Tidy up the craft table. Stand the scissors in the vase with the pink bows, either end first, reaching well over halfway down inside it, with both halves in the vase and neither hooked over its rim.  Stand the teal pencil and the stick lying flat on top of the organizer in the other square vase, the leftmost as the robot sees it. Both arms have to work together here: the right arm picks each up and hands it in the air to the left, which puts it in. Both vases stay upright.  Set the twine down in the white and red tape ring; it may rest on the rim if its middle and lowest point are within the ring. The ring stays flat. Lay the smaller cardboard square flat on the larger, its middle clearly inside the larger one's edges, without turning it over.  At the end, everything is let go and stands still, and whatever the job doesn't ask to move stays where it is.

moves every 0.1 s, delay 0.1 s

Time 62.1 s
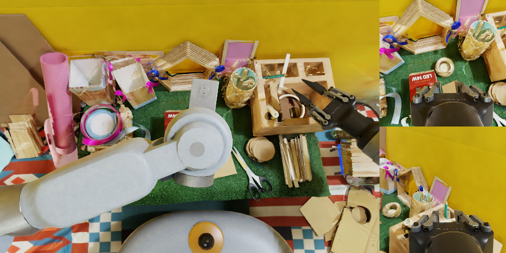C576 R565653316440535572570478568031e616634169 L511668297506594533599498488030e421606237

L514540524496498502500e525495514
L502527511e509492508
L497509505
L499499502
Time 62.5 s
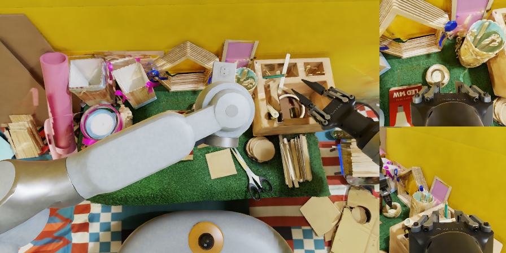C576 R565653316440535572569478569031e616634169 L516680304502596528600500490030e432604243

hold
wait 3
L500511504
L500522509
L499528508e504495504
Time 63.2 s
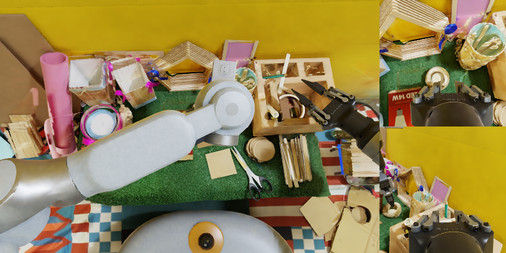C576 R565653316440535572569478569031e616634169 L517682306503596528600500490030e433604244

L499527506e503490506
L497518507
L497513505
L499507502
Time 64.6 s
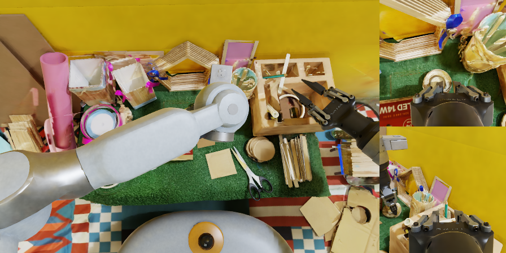C576 R565653316440535572569478569031e616634169 L517692309502596528600501490017e435601246

L500500499500500500488e499493503
L500500500500500500488e499493503
L499501500500500500488
L500501499
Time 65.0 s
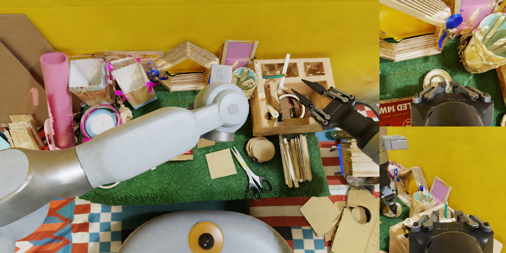C576 R565653316440535572569478569031e616634170 L517692309502596528600500491013e435599247

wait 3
R496502505 L501483500
R493505510 L502466501
R491506512 L504448503
R490506512 L504441502e493463510
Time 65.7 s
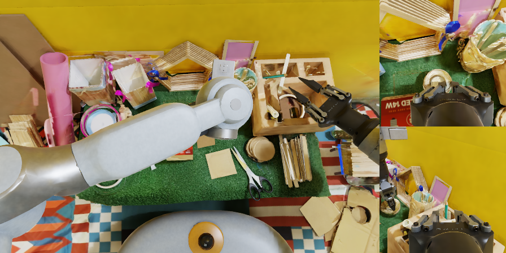C576 R563655318440535572569478569031e615635172 L517682308502596527600501491013e433594248

R490505512 L494447482e479463504
R491504512 L481455466
R493504510 L465478454
R494503508 L458491454
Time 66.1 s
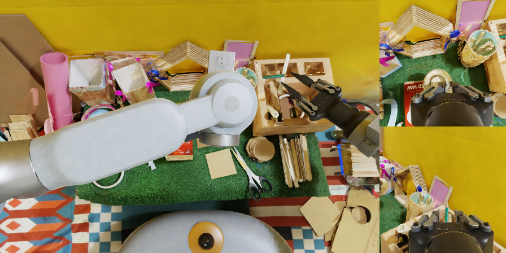C576 R559657323440535572569478569031e612636176 L511665298502596528600500491013e422584246

R495503506 L449501457e445483470
R496502505 L448506458e447481466
R497501503 L445507461500500501490
R499500502 L445508461
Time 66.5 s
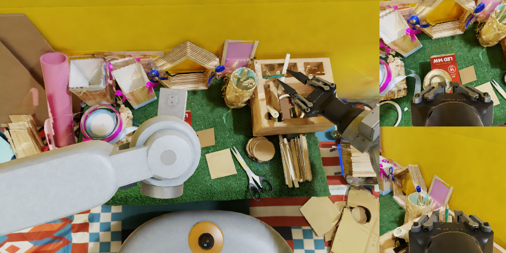C576 R558658324440535572569478569031e611637178 L491666284502596528600500492013e403580235

L446509460
L445509459
L446509459
L447510459
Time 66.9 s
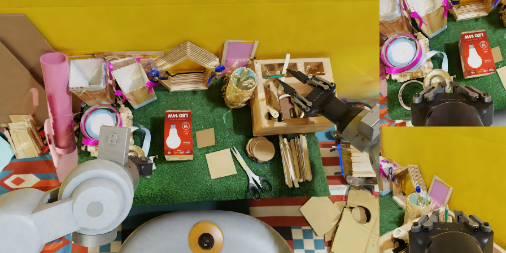C576 R558658325440535572569478569031e611637179 L468669270502596528600501492013e386577213

L454524481499499500490
L461538503
L475545508
L485545503
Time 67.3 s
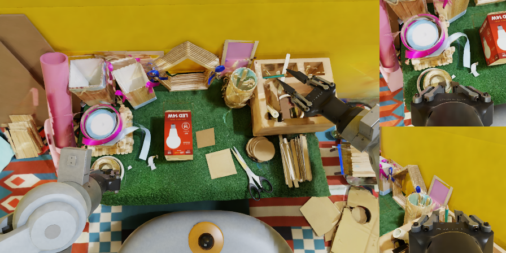C576 R558658325440535572569478569031e611637179 L452680265502596529600500492013e378575197

L497532498
L498520498
L499509500
L500504500
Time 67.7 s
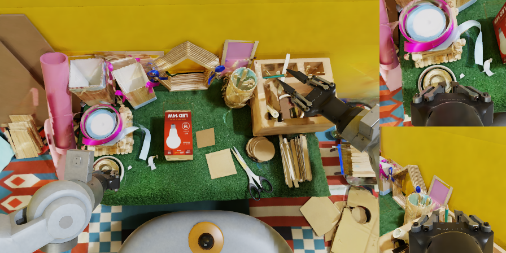C576 R558658325440535572569478569031e611637179 L450691265502596528600500493013e379578198

hold
hold
hold
R500500500500500500469 L500500500500500500518
R500500500500500500469 L500500500500500500518
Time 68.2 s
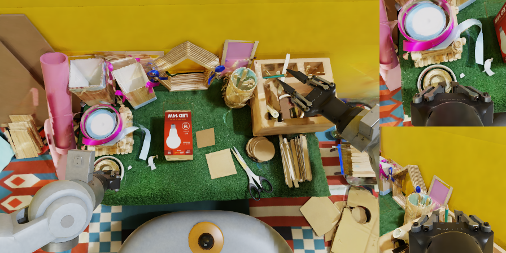C576 R558658325440535572569478569025e611637179 L450691265502596528600500493014e379578199

R500500500500500500480 L500500500500500500515
R500500500500500500494 L500500500500500500505
R500500500500500500494
R500500500500500500494
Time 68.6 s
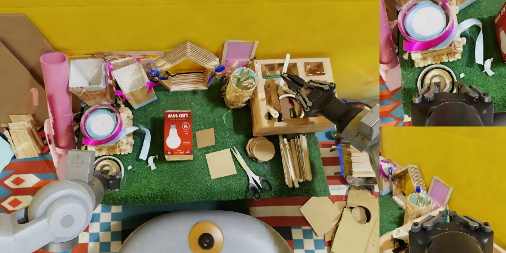C576 R558658325440535572569478569007e611637178 L450692265502596528600500493029e379578198

R501486494 L500487496
R502471488 L499474492
R503459484 L506462499503505498500
R504456482 L514458506504509497500
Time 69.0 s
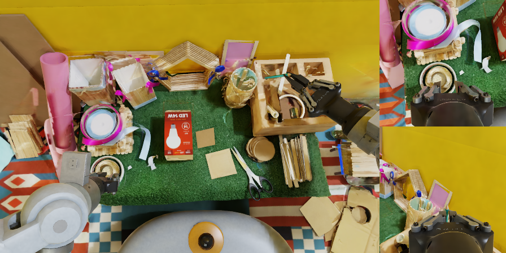C576 R558651322440535572570479569006e613636177 L450686263502596527600500492029e378576196

R504455482 L520457514505513496500
R503454482 L525457519507517496500
R495453483500494499494 L526459525508518495500
R487453484498489498494 L529462526507520495500
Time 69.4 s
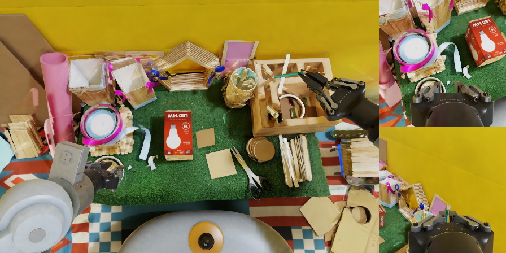C576 R559634315439536571568479570006e618632176 L459670268514594532596496471029e376571193

R473459490496479495494 L527463529507520495500
R459464494495470494494 L526464530508520495500
R452476498494468494494 L523464530508519496500
R448483499494468494494e498462582 L525465528507519496500e508473518
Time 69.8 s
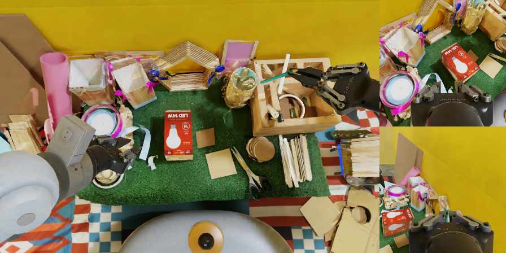C576 R545620309421544543540483590007e626621193 L472655279532588535582492443029e378562198

R440489499492477493494e488469572 L526465529507520496500
R436490499492487493494 L525465530507519496500
R431495494492498493494 L525465531508519495500
R432503494491507493494 L527463532508519495500
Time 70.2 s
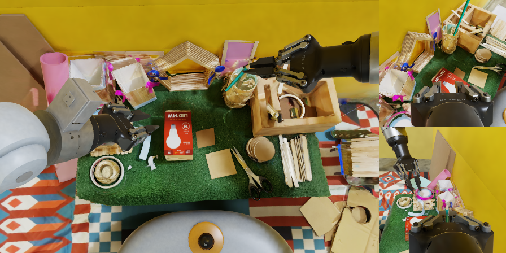C576 R521617308418555516515492599007e622609219 L484641288548582530560494421029e382554206

R442510491493508494494e531402532 L526470530507517496500e519476528
R461526495492510490494e524398531 L527475529507516496500e522477530
R480527497494508491494e511428521 L524498523504510498500
R496518498497504493494e505455511 L525515520502505499500
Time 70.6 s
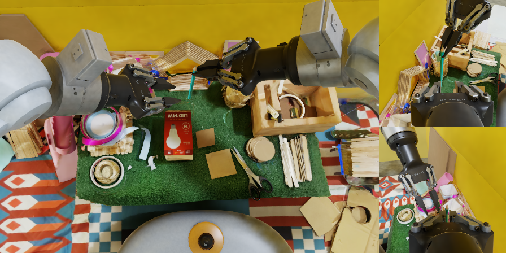C576 R498620305423561518524501597007e625588230 L498630300561575524537500407029e389548218

R504507500500501496494 L522523511
R502500501 L516521508
L508511505
Re502490500 L503503502
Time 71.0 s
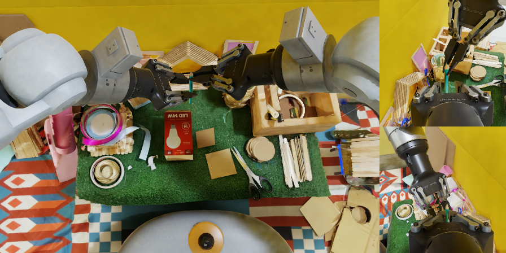C576 R499622305425563519525501597007e626579233 L504638303562575523535500406029e394549226

Re502490500 L500498502
R502500500 L500498501
hold
hold
